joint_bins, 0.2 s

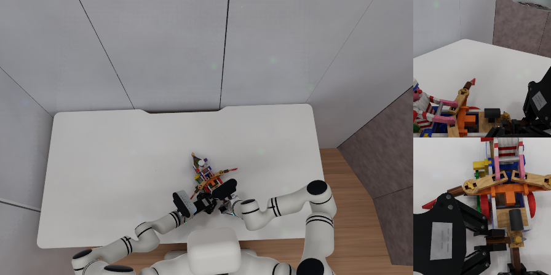R joints 57 96 14 102 35 -61 -104, 257 -63 37, 23 15 -96, 53 -85 -1, 8. L joints -11 -100 -28 -84 -32 -3 -177, 277 -19 70, 45 -74 -50, -84 -54 4, 10. Camera 68 22 1350, 34 -1 -94, -3 -100 0

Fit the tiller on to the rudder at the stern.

128 128 128 128 128 128 128 0 127 126 127 129 128 129 128 0
